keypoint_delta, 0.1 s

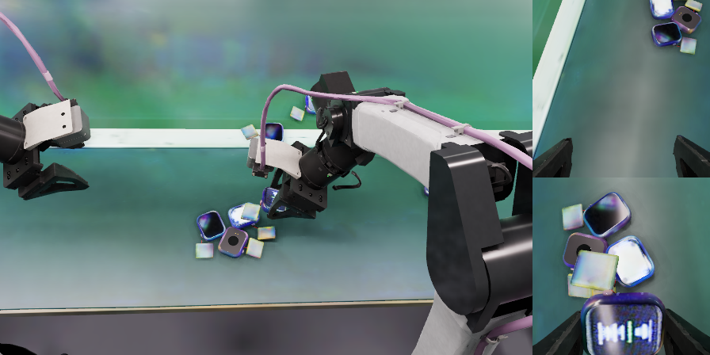R 56 639 327, -54 84 -9, 10 17 98, 50. L -242 565 340, 59 79 18, 28 1 -96, 67. Camera 715, 5 86 50, 100 -6 0

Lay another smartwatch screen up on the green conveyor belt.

R510498508498505523507502502 L500500500501500496499500504
